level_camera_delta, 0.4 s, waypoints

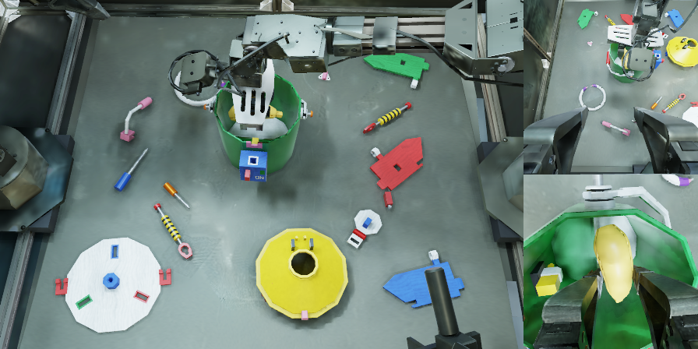R -16 736 486, -5 99 13, 6 -13 99, 27. L -228 528 544, 64 77 -2, -2 0 -100, 57. Camera 836, -1 90 44, 100 1 0

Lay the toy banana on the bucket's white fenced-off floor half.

R506524508499504497473 L500501500500500500501
